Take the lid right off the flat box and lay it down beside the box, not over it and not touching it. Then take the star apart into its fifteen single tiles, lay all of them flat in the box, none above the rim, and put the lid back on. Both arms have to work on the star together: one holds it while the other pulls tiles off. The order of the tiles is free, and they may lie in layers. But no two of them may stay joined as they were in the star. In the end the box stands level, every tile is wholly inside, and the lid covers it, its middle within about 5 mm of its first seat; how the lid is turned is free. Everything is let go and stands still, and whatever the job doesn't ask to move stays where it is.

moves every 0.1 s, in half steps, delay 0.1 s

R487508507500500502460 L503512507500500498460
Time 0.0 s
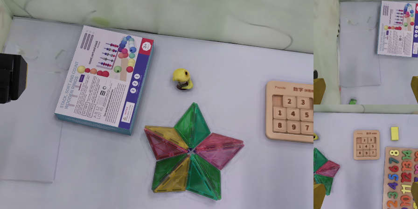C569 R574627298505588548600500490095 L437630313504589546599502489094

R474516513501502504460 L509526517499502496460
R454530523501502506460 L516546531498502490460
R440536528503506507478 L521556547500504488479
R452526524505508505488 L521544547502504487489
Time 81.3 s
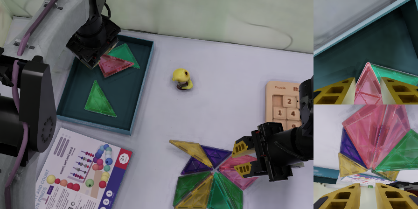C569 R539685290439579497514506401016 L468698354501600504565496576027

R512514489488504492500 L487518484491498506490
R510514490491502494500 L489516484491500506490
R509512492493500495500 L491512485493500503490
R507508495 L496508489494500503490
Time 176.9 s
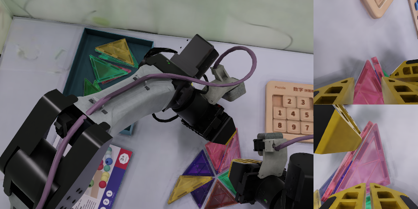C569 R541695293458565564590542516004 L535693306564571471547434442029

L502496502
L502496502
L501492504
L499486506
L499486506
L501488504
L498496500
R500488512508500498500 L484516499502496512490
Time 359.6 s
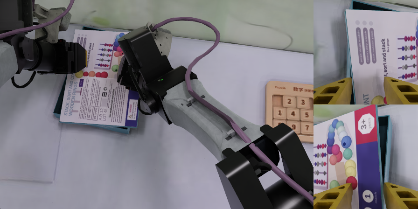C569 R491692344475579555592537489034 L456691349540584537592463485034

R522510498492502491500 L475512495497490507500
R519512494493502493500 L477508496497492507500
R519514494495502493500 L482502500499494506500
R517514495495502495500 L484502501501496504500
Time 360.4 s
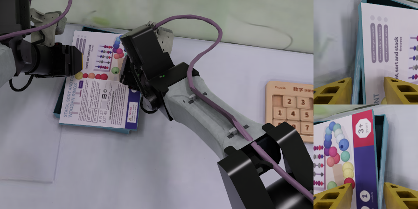C569 R492692343476581553593535489034 L453693348536586537593465489034

R506506499 L502496502
R504504499 L502496502
R504504497 L502496502
R502504498 L502496502
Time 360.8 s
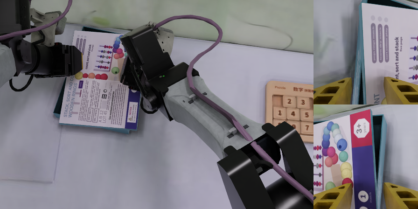C569 R493693343477582553593534489034 L453693348536586537593465489034

R502504498 L502496502
R502504498 L502496502
R500502498
hold
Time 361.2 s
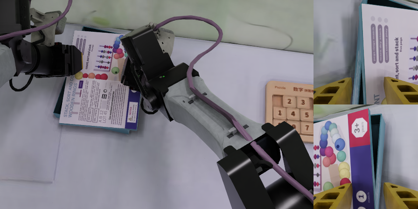C569 R493693343477582553594533489034 L453693348536586537593465489034

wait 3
R497496505504496499500 L506494497504496499500
R494492509508492498500 L509490494508490498500
R490492510508492498500 L511492494506490499500
R483494509506494499500 L516494499504492499500
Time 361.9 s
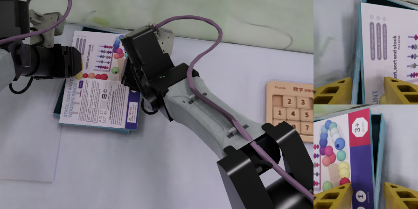C569 R493693343477582553594533490034 L453692347536585539593465490034

R485496507 L514498508
R490492510 L507504503
R488486511505498503500 L502506500
R488482511507498503500 L500506500
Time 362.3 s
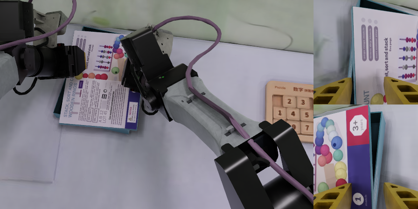C569 R493694343478582552595531491034 L455691347536584542593465491034

R488482511507498503500 L500506500
R488482511507498503500 L500506500
R488482511505498503500 L502504500
R490484510505500503500 L502504500
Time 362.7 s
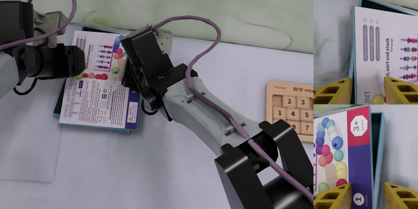C569 R493694344478582553595531492034 L455691347535584542593465492034

R491488508 L502504500
R496496501 L500504498
L500504498
hold
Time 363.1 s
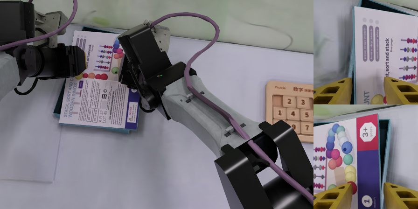C569 R491692345476581554594532493034 L455691347535584542593465492034

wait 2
R488496500501498504500 L510502498499502496500
R476492501501496506500 L522502496499504494500
R465488499504492509500 L529502492498508492500
R459484498505490513500 L533500492498510488500
R459480498503490514500 L533494492498510488500
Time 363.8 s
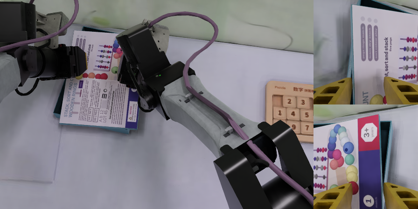C569 R491692345477580555594532493034 L456692347535584542593465492034

R459476498503490514500 L533490492498510488500
R457466500503490514500 L531480494498510488500
R457456500502490512500 L532472496498510488500
R456460494503490514500 L531470492498510488500
R457466486503490514500 L530470488498510490500
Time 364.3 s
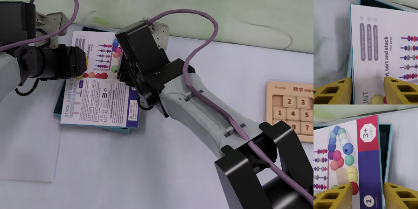C569 R491690346478580555595531492034 L456691347535584541593465492034

R455478468503490514500 L527478472498510488500
R455482456503492516500 L523482461500510488500
R452478440503492516500 L520484445500512488500
R447464437506494519500 L517486440500514488500
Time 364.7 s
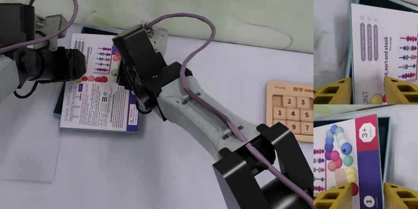C569 R491692342480582554595529491034 L455691344534585541594465493034

R444450431506496521500 L511486431500514488500
R444454419504496522500 L511488420498516488500
R446460409504498522500 L511492410497518486500
R446466402502500522500 L512494404495518487500
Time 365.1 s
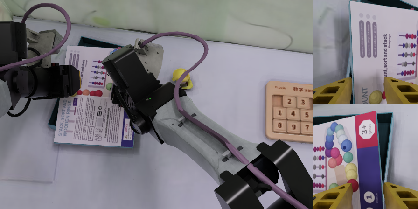C569 R488691333480581555595530490034 L453690335534585541594467491035

R453470426502500520500 L518496423493518485500
R455472427502500520500 L519498421493518485500
R456472423502502522500 L520500415491518483500
R459472426500500520500 L522500414491516483500
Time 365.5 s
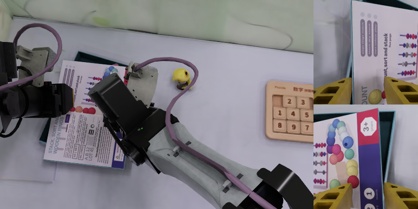C569 R485691319481581556594530488034 L450690324534585541594468488035

R458472421500500520500 L519500409489516484500
R460474418500502522500 L520502404488518482500
R464474432502502522500 L522500416490518482500
R464470430502506522500 L524498414490518482500
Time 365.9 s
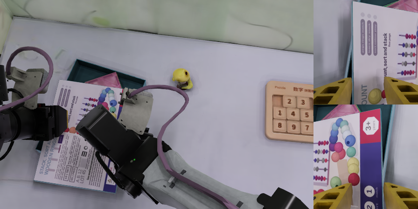C569 R483691308481582555594531487034 L448691314533586539594469488035

R464468432502508522500 L523496410492518479500
R469468445504506520500 L528498423492518479500
R469472443502506520500 L529500419490518480500
R473474444502510520500 L531500417490518478500
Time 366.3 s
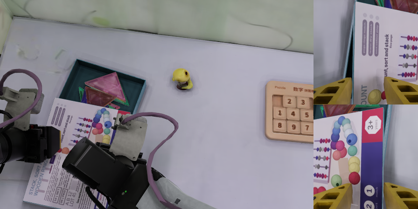C569 R480691296481582554593532484034 L445691304533586538594470485035

R470478441502508520500 L529504411490516478500
R470480443504508520500 L534508412489516476500
R475484458504508520500 L536510426489516476500
R491498465500510512500 L525514440490514482500
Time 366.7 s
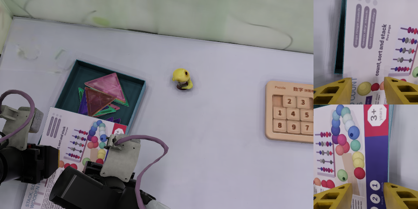C569 R475691288477580555591537484034 L446692295538585535592466482035

R513512481501510504500 L515514464493508487500
R517518491500510502500 L512516477496508491500
R519524494502506500500 L513518485498506492500
R518526497 L510520490500504492500
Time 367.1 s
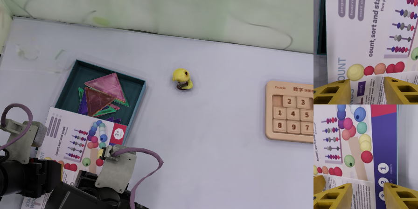C569 R473691284474579555589542482034 L448695290542585531591463480035

R520532496501504496500 L508526490499504494500
R524536497498504492500 L507530493499504494500
R530536496498504490500 L503530495500504498500
R537540493497504486500 L498532498
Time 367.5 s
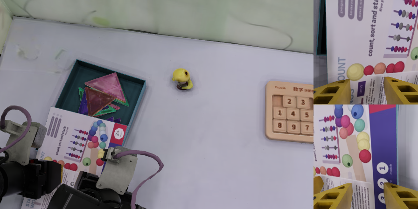C569 R472693285473578556588543481034 L448695290543584534590462479034

R547542491497504482500 L493532497498502502500
R553546488494504479500 L487534498499500504500
R560550486493504475500 L482534501500500508500
R568554485491504473500 L477532507500500510500
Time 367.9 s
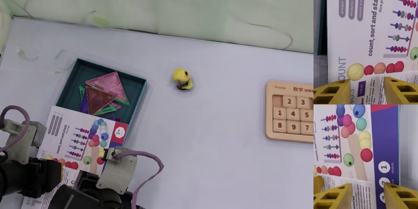C569 R472693285473577558588545482034 L448695291544583535590461479034

R572552484491504473500 L472530512500502510500
R574548482491504473500 L464528515500502510500
R570530482489504474500 L464512515500502512500
R564512485489504474500 L463496517503502516500
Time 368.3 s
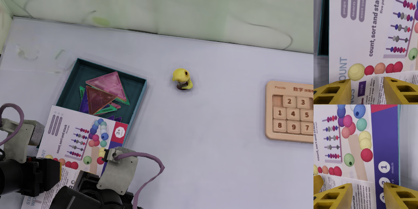C569 R472693285472576559587546482034 L448694291548581533588456480033

R568496485488504472500 L466480513506502519500
R568480485489504474500 L469462510506502519500
R559482489492504479500 L473466507503500518500
R542484494495502487500 L486474501500500508500
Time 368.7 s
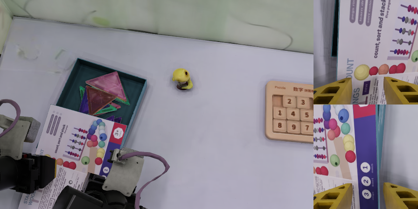C569 R479692283481581556591536480034 L444691293541584535591465479034

R526490497497502493500 L495490493
R522492500 L500496490
R518490500 L501494494
R516490501 L499494496
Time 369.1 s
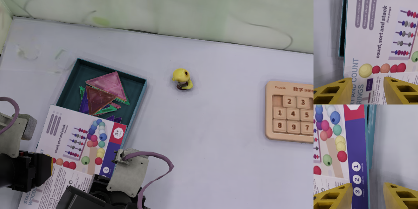C569 R480692283483582555592534479034 L444691292540585535592466479034

R513490502 L500494498
R506492501 L500496498
R504498499
hold
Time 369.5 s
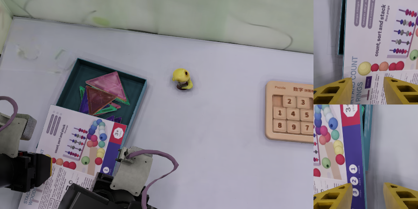C569 R482690283484582555592533478034 L443690292540585533591465479034

hold
hold
hold
L502486512501502504500
L502476522499502506500
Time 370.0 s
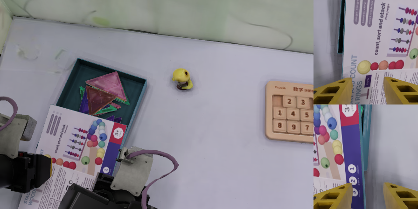C569 R482690283484582555592533478034 L443690292540585533591465479034

R497502486501496504472 L506458540494504513500
R495504474499492506472 L510450551489504516500
R497506476499492506487 L509466535489500514500
R491512463495488507500 L506476540487498517500
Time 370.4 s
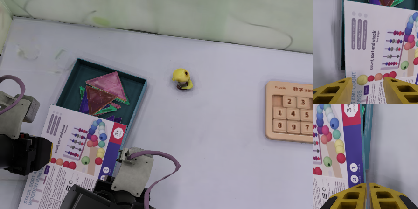C569 R482689282481581555591535480002 L445681301536588532592472473034

R483516454495484507500 L506482542483496518500
R477518445494480509500 L512476561482500522500
R464518450494478511500 L510484573486500523500
R453518456494478513500 L508498574485498525500
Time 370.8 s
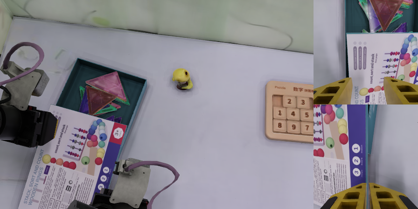C569 R480690276475582552592537485002 L447677309530592525593477472034

R441518460493476516500 L508512574483498526500
R457520470494482509500 L503514546488496521500
R459528479493482507500 L503526544490498520500
R459532488495484505500 L502536542490498522500
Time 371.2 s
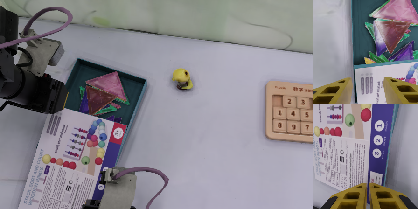C569 R472690272463580547589545494002 L449678322521596518595485471034

R453532491495482507500 L506542554490500522500
R462526493497486505500 L506534540493500518500
R465520497497488507500 L502530530497498515500
R469516500497490507500 L499526527499498515500
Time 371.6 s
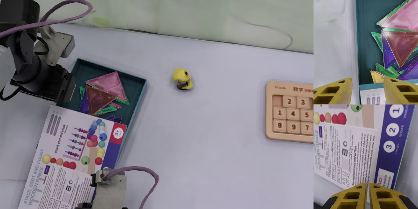C569 R468693271459581542589546499002 L450684328513598512595491469034

R472518501497490507500 L501530528499498515500
R476518503497492507500 L503532524498500513500
R478518502499494504500 L504526520498498511500
R484516501 L503522518500498510500
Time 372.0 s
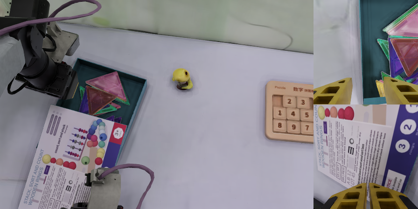C569 R466694271455580540588548501002 L450688331509599510595494468034

R487516498 L503520516502498510500
R490514500 L502522512500500508500
R490514500 L502522510500498508500
R490514500 L502522510500498508500
